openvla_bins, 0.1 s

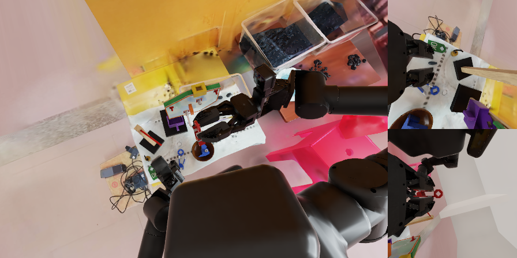R 15 4 508, -90 41 -12, -41 -75 51, 21. L -129 182 866, -32 -13 94, 77 -62 18, 29. Camera 900, 1 -27 -96

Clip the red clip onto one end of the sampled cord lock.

128 128 128 128 128 128 0 128 128 128 128 128 128 91
